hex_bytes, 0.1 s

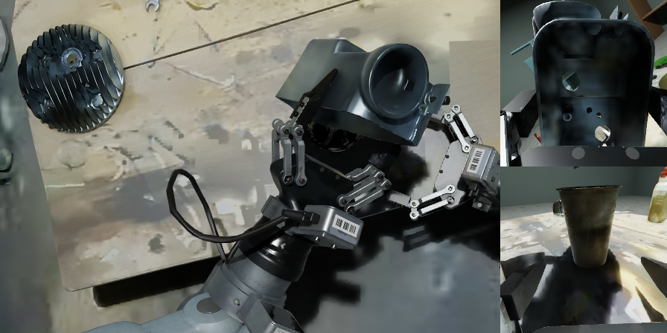R 41 812 120, -91 14 38, 39 1 92, 101. L 22 604 135, 54 -18 83, 73 60 -34, 89. Camera 1067, -15 98 11, 99 15 0

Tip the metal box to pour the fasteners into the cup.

7FF8027BB8008008000037BD7C87E07B57367AB861
